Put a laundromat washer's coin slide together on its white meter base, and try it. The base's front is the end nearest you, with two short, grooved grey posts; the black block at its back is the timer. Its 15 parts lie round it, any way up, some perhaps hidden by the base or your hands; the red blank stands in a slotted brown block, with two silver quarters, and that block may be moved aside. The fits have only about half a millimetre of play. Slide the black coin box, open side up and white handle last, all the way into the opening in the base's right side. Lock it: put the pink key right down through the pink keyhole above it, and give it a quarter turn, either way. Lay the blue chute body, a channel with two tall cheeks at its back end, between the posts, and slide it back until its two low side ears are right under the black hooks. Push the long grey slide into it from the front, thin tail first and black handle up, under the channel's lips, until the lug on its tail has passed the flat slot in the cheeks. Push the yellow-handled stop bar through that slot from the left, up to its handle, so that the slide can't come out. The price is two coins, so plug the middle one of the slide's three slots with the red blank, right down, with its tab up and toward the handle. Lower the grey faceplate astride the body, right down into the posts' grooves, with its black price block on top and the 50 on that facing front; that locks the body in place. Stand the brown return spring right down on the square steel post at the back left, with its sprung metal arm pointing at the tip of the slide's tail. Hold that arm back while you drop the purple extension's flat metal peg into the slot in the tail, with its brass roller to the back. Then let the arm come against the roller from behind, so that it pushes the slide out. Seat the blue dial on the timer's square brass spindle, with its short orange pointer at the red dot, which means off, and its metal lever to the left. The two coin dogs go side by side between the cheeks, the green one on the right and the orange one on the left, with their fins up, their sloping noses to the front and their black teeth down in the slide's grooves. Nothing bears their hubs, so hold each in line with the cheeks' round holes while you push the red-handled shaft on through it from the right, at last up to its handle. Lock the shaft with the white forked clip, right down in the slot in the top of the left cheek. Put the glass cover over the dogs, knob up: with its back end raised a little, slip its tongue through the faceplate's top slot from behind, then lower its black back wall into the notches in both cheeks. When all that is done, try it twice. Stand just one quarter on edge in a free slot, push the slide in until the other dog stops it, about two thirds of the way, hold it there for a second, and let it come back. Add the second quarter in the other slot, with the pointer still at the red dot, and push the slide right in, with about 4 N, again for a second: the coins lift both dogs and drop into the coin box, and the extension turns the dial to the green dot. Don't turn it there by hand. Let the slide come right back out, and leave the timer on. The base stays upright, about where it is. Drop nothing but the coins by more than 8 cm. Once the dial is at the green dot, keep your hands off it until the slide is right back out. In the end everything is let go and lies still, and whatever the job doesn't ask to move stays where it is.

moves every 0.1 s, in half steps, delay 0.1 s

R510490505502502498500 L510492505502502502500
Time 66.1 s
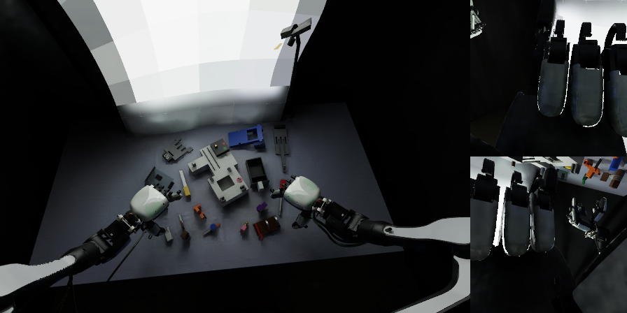C563 R535718306426558465554518418095 L440715303567573491541473587098

R521482512504504496500 L519482512504504502500
R544462526511506491500 L548472524507512507494
R561446537515508487500 L569466534509520511494
R580430549520512482500 L589470545511524517493
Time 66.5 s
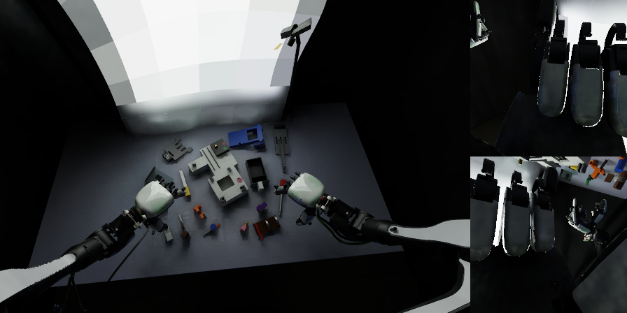C563 R540714309427561469552520417095 L445712306562578490547473584097

R592422558524514480500 L596476556514526521495
R594416558524514480500 L608488557514530523493
R596416558524514480500 L614496558516532523495
R598414558524514480500 L613504560516532523494
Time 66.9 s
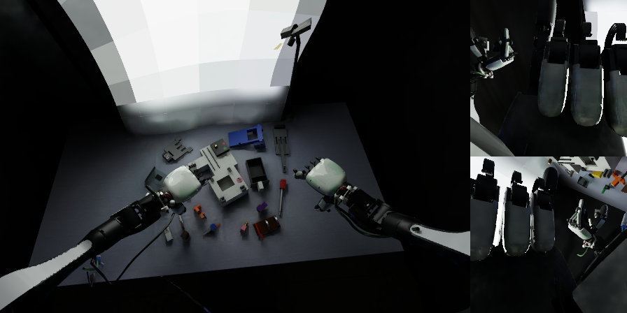C563 R554701318433572483549526417095 L462709317547587487565475571089

R598416558524514480500 L616508558516532523495
R598416558524514478500 L616512558518532526494
R598416556524516478500 L616514558518534526500
R563444535515512485500 L616520558520536526500
